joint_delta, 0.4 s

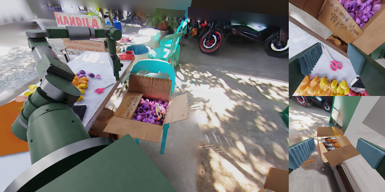R joints 67 -70 -85 -116 8 25 -6, 476 -412 -73, 94 -2 -35, 9 -95 30, 86. L joints -131 -1 140 -92 -89 81 14, 458 785 87, -1 0 -100, -28 -96 0, 52. Torso joints 570. Base. Head 52 40. Camera 114 47 576, 47 60 -64, 78 -62 0

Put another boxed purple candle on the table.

L470416490377567560185501 E499500
